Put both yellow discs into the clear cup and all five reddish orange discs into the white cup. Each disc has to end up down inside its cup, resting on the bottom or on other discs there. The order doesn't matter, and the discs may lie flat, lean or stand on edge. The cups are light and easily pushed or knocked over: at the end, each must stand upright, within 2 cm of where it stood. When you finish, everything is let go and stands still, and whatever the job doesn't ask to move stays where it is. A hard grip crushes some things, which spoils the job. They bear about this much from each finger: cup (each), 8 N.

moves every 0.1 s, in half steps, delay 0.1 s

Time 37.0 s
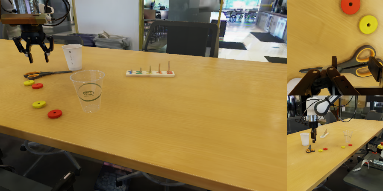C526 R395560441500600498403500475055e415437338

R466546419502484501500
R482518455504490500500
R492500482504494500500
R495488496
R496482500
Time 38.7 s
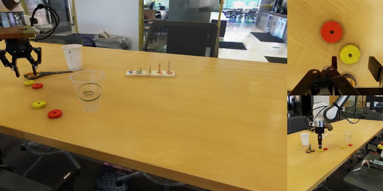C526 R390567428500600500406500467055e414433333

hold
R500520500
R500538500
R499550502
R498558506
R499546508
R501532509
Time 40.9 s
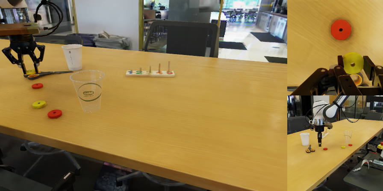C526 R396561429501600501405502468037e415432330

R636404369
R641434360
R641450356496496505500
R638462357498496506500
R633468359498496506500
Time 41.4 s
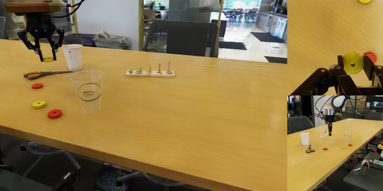C526 R424547413503600500405502468037e419422309

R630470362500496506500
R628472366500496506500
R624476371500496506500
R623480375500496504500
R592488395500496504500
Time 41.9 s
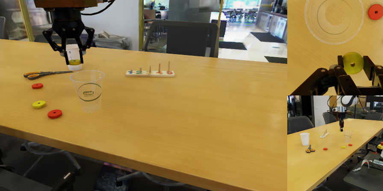C526 R453543393502600499405501469037e422419294

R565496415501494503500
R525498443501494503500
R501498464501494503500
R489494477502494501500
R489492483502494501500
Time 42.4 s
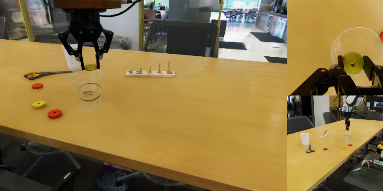C526 R465544383500600499405500469037e422419288

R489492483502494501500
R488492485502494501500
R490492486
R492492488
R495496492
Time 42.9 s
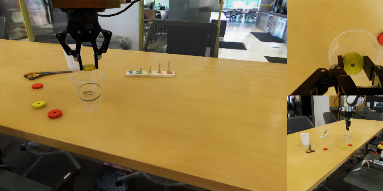C526 R464543382500600500406500467037e422419287

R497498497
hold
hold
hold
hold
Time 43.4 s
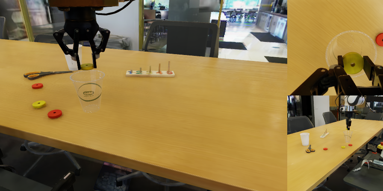C526 R463543381500600500406500466037e421419285

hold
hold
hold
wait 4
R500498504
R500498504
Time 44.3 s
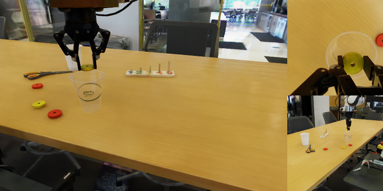C526 R464543381500600500406500467037e421419285

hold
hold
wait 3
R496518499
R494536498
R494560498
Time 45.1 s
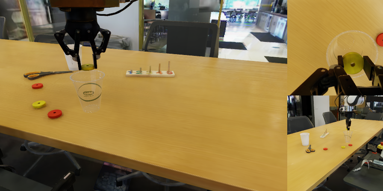C526 R464543381500600500406500467037e421419286

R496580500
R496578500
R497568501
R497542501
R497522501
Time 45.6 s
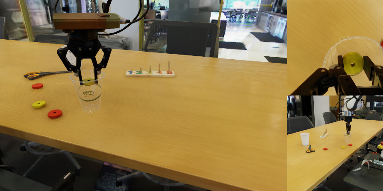C526 R463555381499600498406499467037e424419294

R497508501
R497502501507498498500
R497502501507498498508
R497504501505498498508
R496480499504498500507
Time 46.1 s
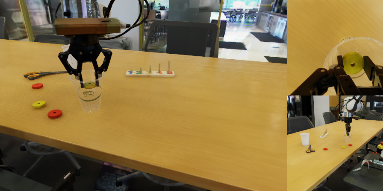C526 R463557381500600498406499467042e424420295

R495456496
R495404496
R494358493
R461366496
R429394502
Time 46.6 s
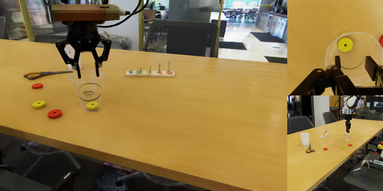C526 R463546382500600500406500466045e422419289

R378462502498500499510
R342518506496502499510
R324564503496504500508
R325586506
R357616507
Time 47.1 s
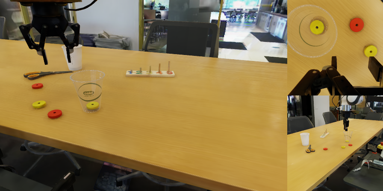C526 R439542384500600500407500464055e417419282

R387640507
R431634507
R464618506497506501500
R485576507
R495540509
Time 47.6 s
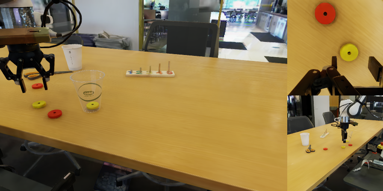C526 R421563384500600500406500465055e417419295

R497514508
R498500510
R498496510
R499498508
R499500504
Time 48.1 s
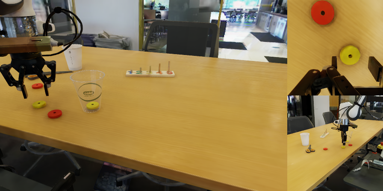C526 R421567385499600500406499467055e418420300

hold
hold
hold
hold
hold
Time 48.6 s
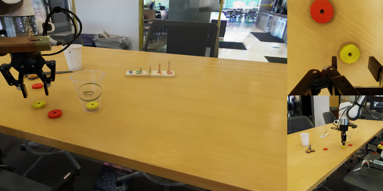C526 R421567385499600500406499467055e418420301

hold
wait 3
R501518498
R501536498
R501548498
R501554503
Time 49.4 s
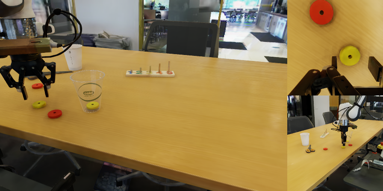C526 R421569385500600499406500467055e418420303

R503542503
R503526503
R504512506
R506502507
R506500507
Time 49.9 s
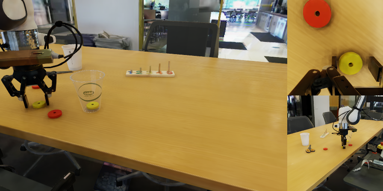C526 R420575384500600498406499467055e419422309

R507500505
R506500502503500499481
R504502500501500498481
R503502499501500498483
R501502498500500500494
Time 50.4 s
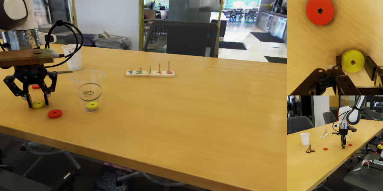C526 R421575385500600500406500467040e420422309

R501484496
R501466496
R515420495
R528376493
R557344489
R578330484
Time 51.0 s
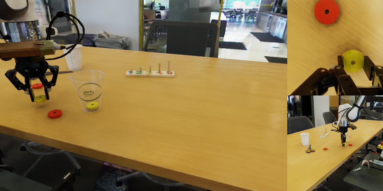C526 R424567386501600499405501467037e419421302

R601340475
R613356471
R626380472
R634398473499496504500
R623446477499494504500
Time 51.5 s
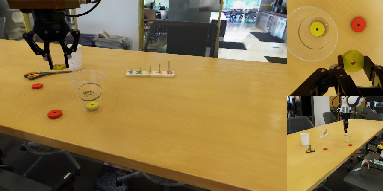C526 R446542384501600501405501469037e418419282

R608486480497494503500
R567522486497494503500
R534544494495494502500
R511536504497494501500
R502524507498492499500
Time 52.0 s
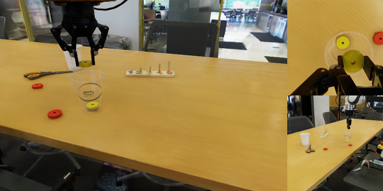C526 R463541380500600500405500470037e420419282

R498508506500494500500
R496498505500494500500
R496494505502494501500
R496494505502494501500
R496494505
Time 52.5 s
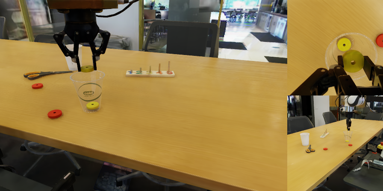C526 R463544380500600499405500468037e421419285

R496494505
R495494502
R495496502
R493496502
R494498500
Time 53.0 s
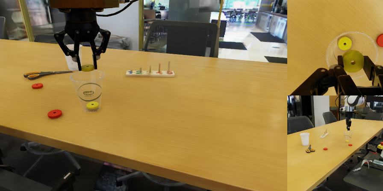C526 R464543381501600500406501466037e421419285

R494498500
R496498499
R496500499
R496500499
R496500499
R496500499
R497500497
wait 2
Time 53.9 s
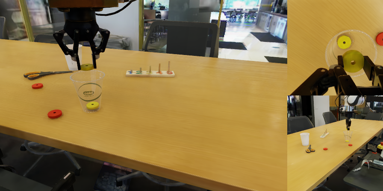C526 R463543381500600500406500467037e421419285

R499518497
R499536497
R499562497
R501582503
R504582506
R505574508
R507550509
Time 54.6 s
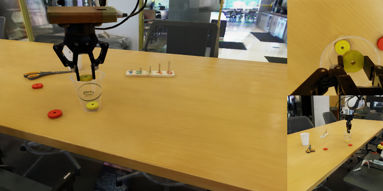C526 R462552380500600500406500467037e422419289

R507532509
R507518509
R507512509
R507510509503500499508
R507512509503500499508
